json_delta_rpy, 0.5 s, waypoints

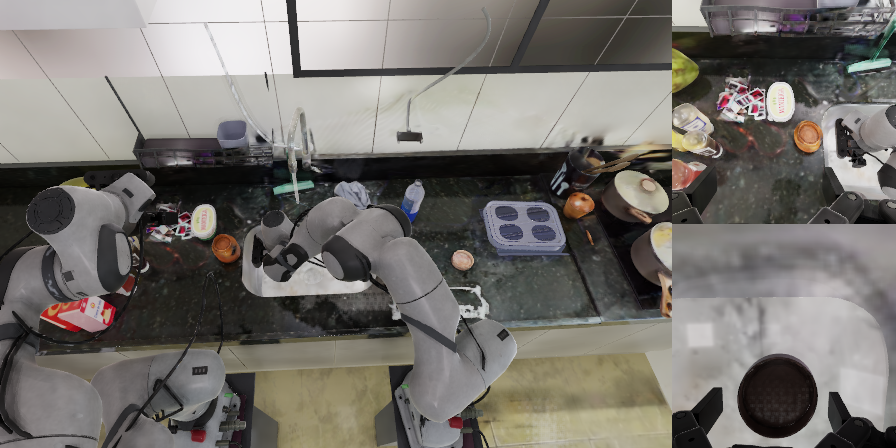R 472 122 -146, -1 1 -100, 100 -3 -1, 88. L 350 372 402, 50 2 -86, 2 -100 -1, 88. Camera -146 -29 1158, 53 -4 -85, -5 -100 1

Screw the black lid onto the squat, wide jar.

{"right": {"position": {"x": 1.2, "y": 0.6, "z": -7.2}, "rotation": {"roll": -0.4, "pitch": -0.5, "yaw": -0.5}}}
